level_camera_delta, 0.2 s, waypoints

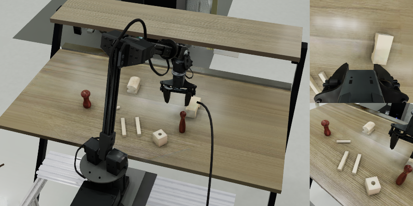R 63 777 916, -1 100 -2, 98 0 -22, 45. Camera 839, 0 65 76, 100 0 0

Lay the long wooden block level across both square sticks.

R527501508500510500501
